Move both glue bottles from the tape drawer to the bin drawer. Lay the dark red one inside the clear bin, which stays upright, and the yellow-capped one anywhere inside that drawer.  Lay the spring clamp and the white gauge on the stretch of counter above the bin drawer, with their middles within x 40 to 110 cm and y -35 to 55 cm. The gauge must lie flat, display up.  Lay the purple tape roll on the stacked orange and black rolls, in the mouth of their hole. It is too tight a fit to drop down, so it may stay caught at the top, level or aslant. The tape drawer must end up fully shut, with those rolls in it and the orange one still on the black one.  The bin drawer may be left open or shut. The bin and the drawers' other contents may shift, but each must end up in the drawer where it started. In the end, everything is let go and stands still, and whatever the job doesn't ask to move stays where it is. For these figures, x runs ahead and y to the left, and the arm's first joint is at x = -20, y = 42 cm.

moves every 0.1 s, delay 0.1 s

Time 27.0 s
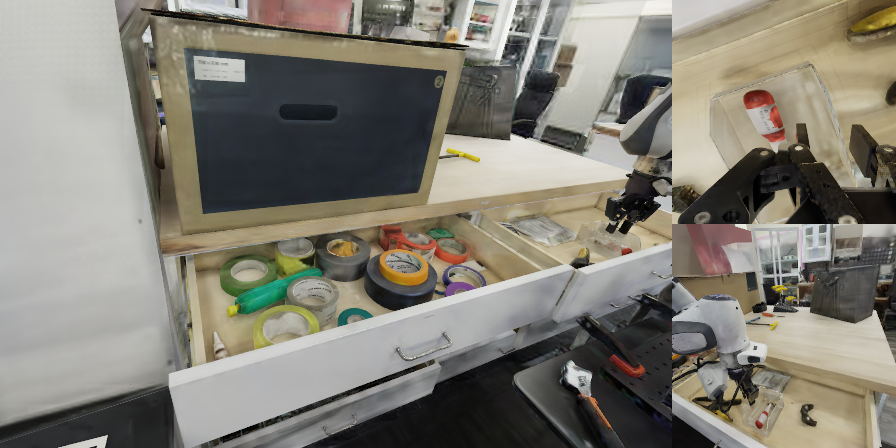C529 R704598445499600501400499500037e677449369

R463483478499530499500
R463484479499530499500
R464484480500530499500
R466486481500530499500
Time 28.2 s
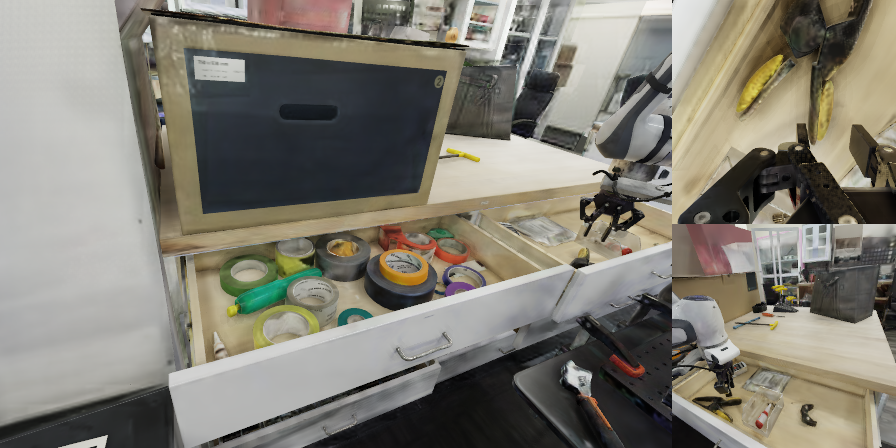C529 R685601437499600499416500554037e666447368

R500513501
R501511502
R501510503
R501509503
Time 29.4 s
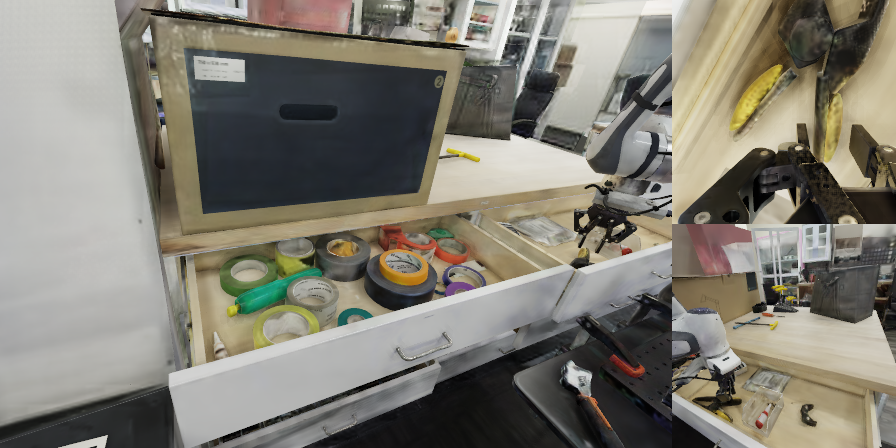C529 R685608436499600499416500555037e666451373

R501500502
R501500502
hold
hold
hold
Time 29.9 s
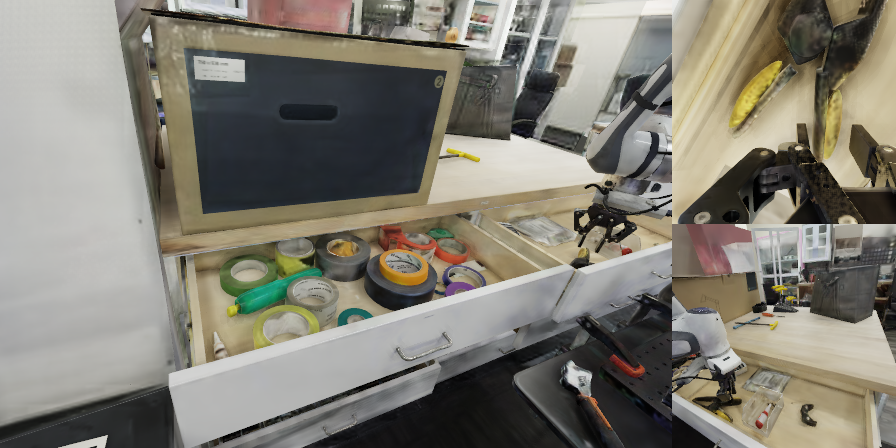C529 R685608437499600500416500555037e667452373

hold
R502505499
R504508499
R504512499
R503513499
R501512500
R499511500
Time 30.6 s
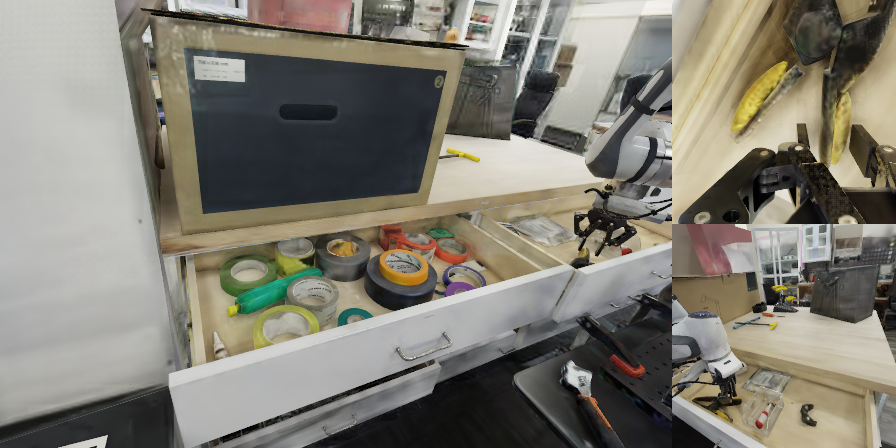C529 R686611436499600499417500555037e667453375

R499510500
R499510500
R500508500
R500505501
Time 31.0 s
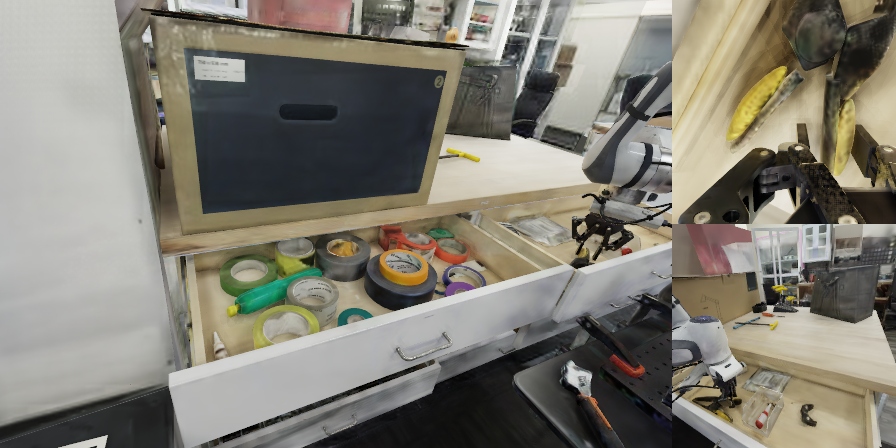C529 R686614436499600499416500555037e668455376

R500502501
hold
hold
hold
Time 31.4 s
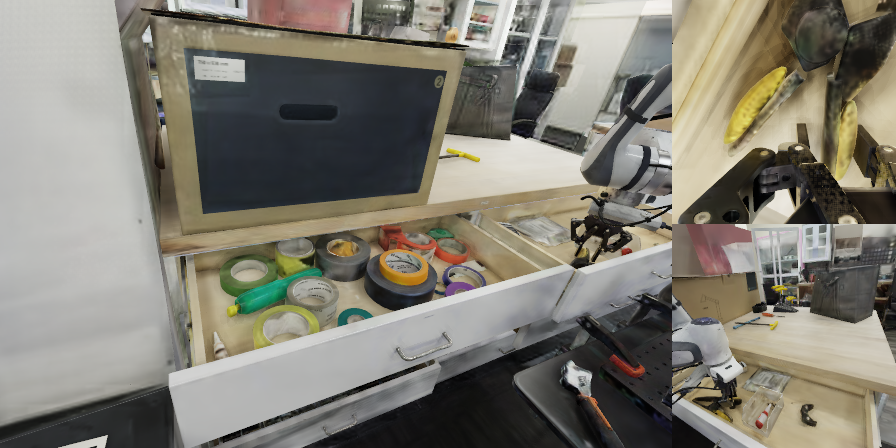C529 R686615436500600499416500555037e668456377

R500499500500500500463
R500500500500500500463
R500500499500500500466
R500500499500500500475
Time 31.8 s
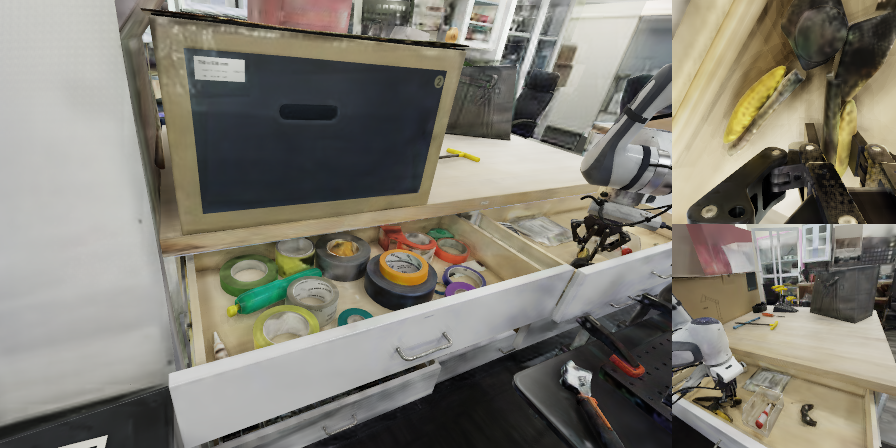C529 R686615436500600500416500555016e668456377

R500500499500500500484
R500500499500500500488
R500500499500500500488
R500500499500500500488
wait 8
R500492499
R499483498
R499469497
R499455496
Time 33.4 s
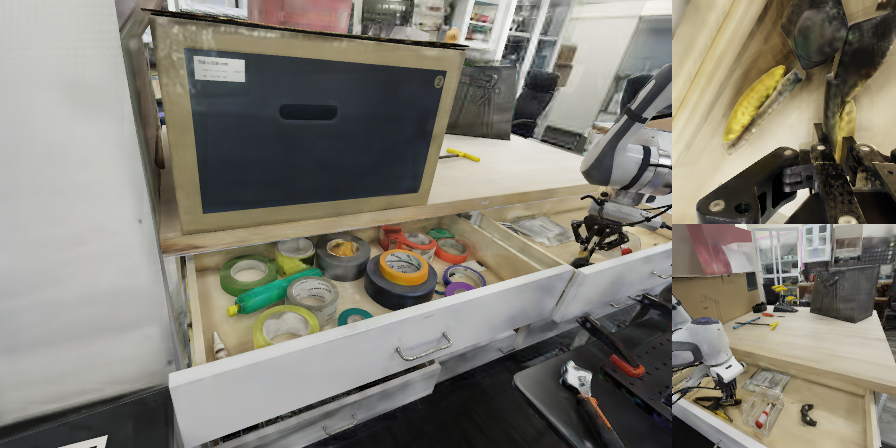C529 R686614437499600500416500555012e667454376

R500441510499501500490
R500432523498502500490
R500426536498503500490
R500426545498503500490
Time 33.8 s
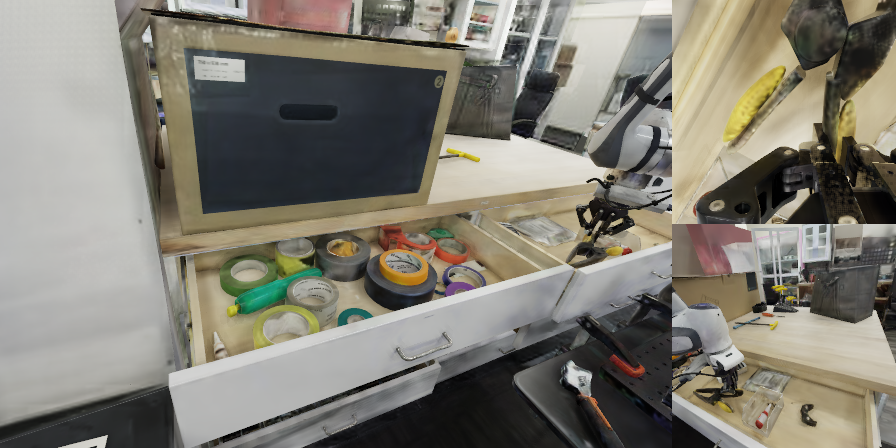C529 R686600443499600502417498556012e666449370

R500429549497504499490
R499432551497504499490
R498439556496504498490
R498445560496504497490
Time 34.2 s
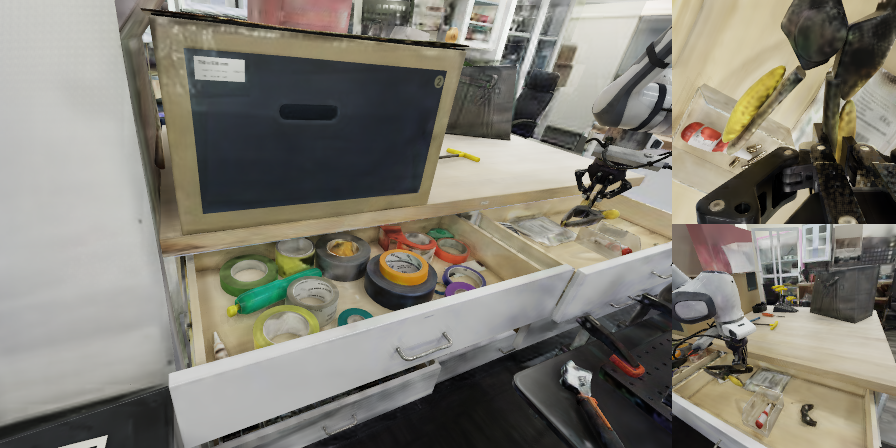C529 R685581459497600503418495558012e666446366

R498458557496504497490
R499471555496504496490
R500483551495504496490
R501492539495503495490
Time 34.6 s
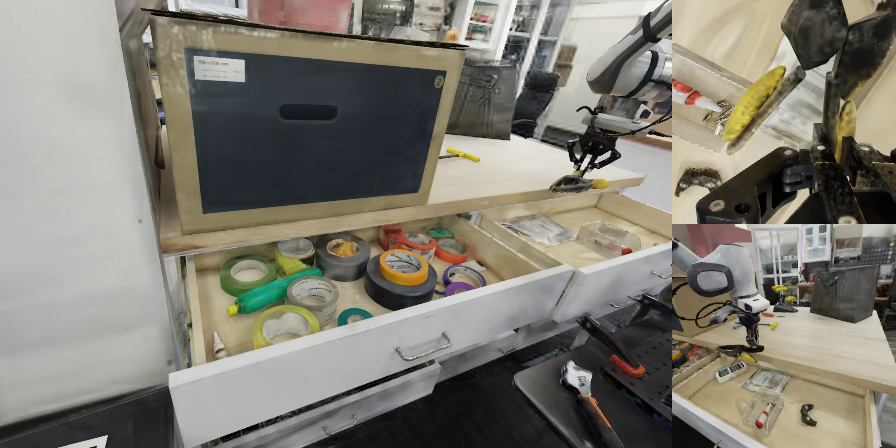C529 R683569475496600504420494560012e665448369

R500495541495503495490
R499496543495503496490
R497494548496503496490
R498495541496503496490
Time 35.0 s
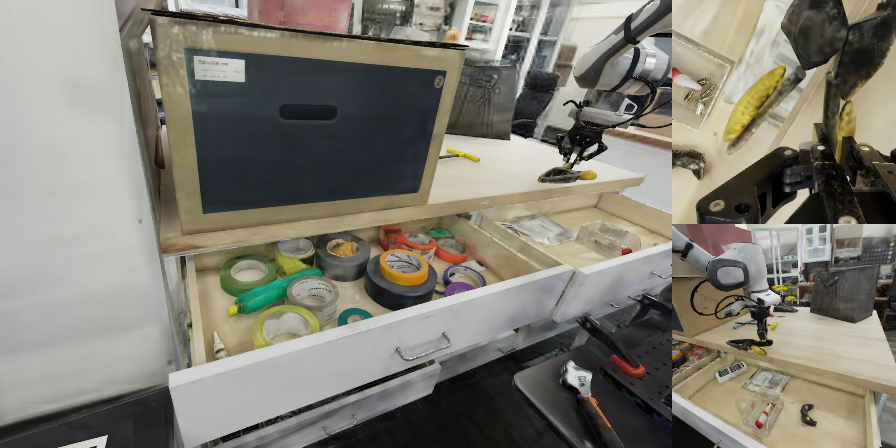C529 R682568486497600503421496561012e664455376

R497495543496504497490
R497496545496504497490
R496495549497504497490
R495500549497504498490
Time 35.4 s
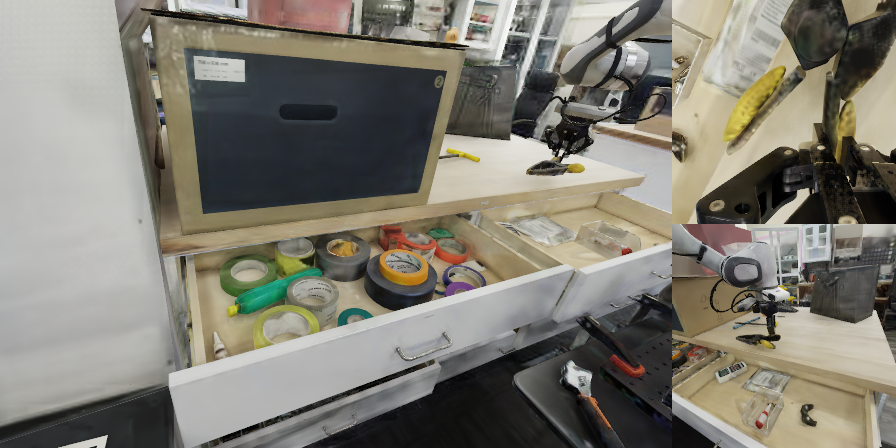C529 R680567498498600502421497562012e664465384

R494504545497504498490
R496506534497504498490
R497512522497503498490
R498514513497503498490
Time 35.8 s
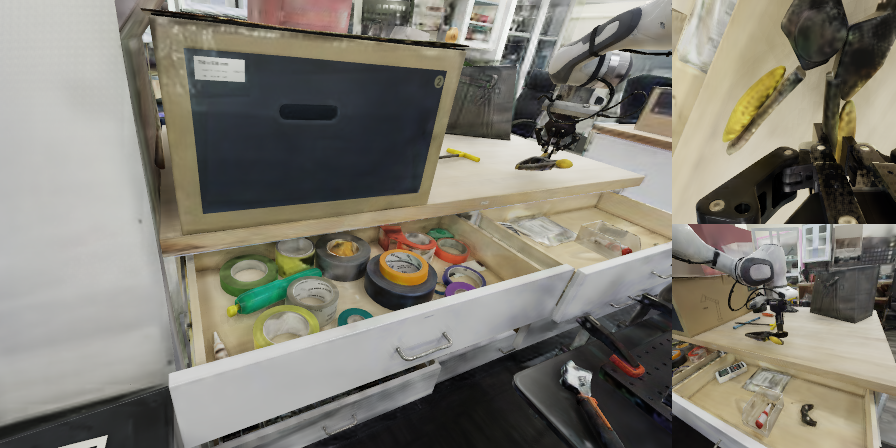C529 R679569508498600502422498563012e665476390

R498513506497503498490
R497510503498503499490
R497507501498503499490
R497505501498502499490
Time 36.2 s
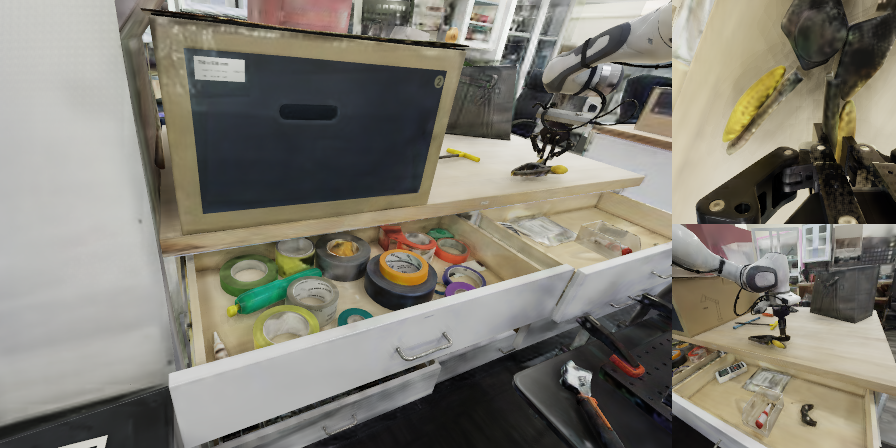C529 R680575509499600501423499563012e666481392

R497504502
R497505503
R497503503
R497503503
